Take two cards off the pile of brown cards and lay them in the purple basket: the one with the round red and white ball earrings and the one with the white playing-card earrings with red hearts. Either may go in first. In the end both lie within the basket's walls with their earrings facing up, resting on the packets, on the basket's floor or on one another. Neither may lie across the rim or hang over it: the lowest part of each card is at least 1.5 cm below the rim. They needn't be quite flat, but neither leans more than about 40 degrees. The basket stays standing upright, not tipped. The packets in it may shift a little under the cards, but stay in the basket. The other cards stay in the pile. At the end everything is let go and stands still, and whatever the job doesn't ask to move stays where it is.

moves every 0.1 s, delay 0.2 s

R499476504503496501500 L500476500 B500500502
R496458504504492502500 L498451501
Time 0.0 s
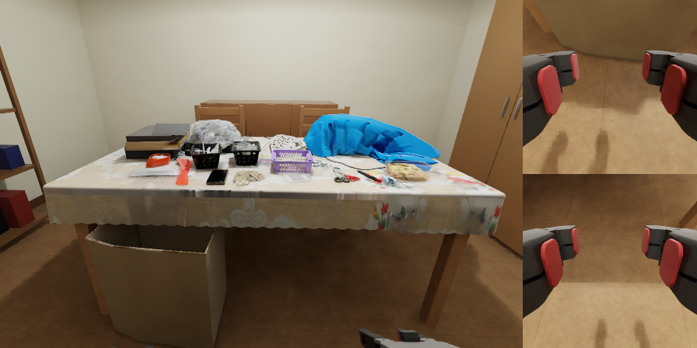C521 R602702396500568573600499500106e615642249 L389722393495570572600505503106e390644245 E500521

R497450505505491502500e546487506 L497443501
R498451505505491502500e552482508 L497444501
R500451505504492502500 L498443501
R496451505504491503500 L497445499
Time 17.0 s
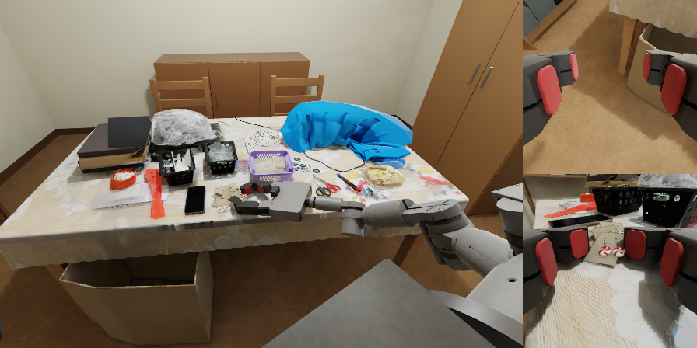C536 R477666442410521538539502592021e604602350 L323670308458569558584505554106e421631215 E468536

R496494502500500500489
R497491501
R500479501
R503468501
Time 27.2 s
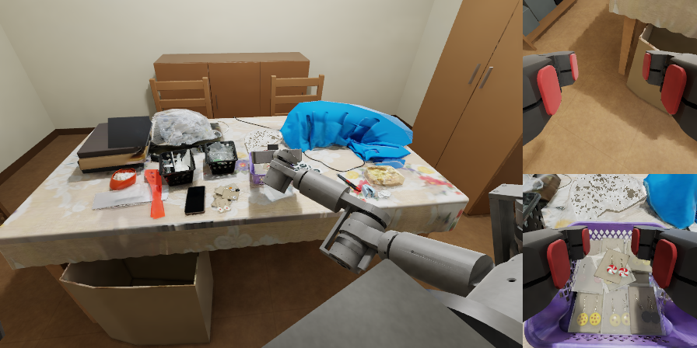C536 R508653497491551585599501510070e562605348 L323670308458569558584505554106e421631215 E468536

hold
R500500500500500500508
R500500500500500500508
hold
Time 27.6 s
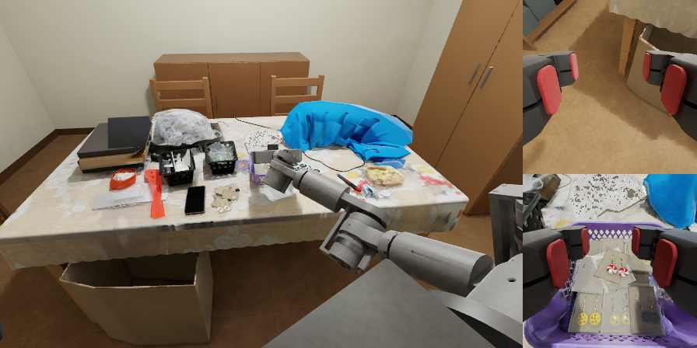C536 R508653497491551585599501510085e562605348 L323670308458569558584505554106e421631215 E468536

R500500500500500500509
R500500500500500500505
hold
R500499500500500500511
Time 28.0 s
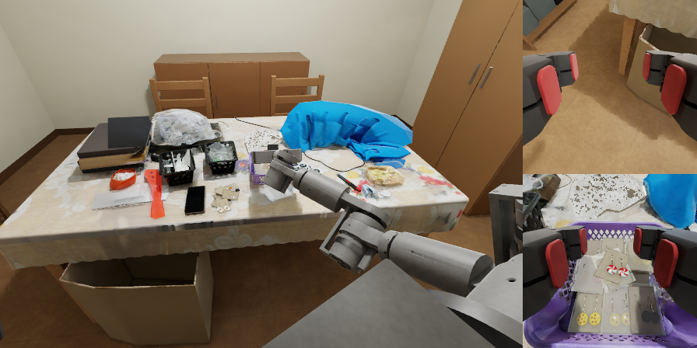C536 R509653497491551585599501510066e562605348 L323670308458569558584505554106e421631215 E468536

hold
hold
R500500500500500500510
R501484492
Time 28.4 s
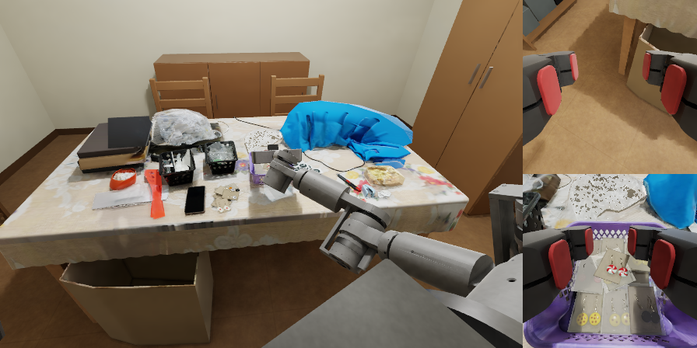C536 R509653497491551585599501510085e562605348 L323670308458569558584505554106e421631215 E468536

R501467484500500500507
R500479484500500500524
R495492487501499500500
R494498488
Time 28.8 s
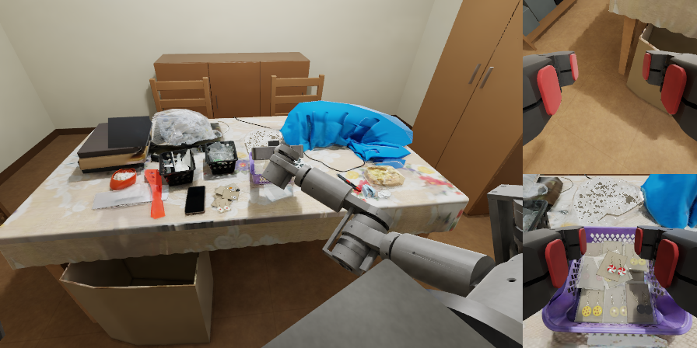C536 R508643493490550586599501511087e563607347 L323670308458569558584505554106e421631215 E468536

R494498487501499500512
R494497487502499501500
R494497488
R494497490501500500510
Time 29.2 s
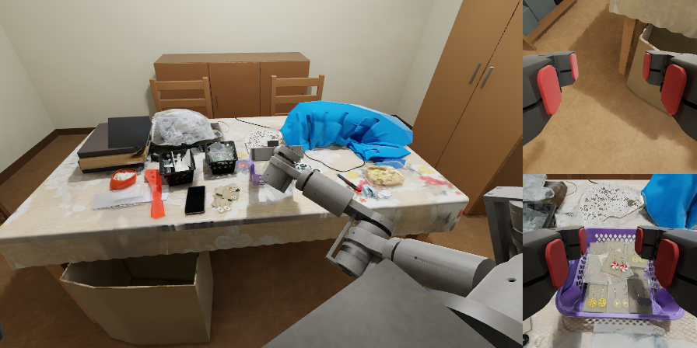C536 R506643487489549587599501512081e565610345 L323670308458569558584505554106e421631215 E468536

R494499490502499500504
R493500488502499500512
R493501488
R492500488501499500500
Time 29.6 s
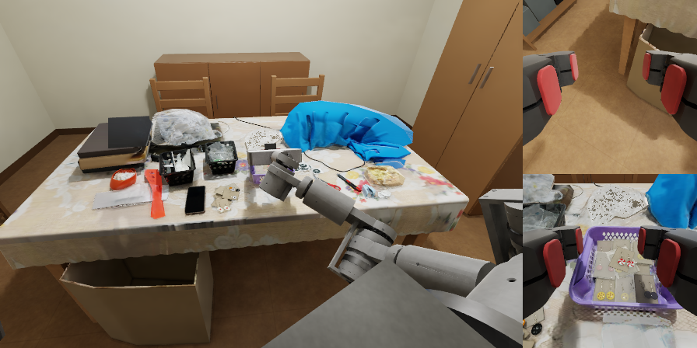C536 R504643483488547587599501513091e565613342 L323670308458569558584505554106e421631215 E468536

R492500488502499501510
R493501488
R492501488502499500506
R495500492502499500507
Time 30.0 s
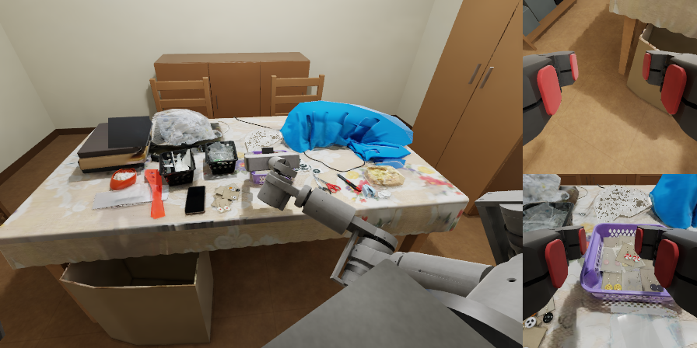C536 R500643478487545588599502514093e566616339 L323670308458569558584505554106e421631215 E468536

R495501491501500500504
R493500490501500500513
R492500488502499500500
R492500488
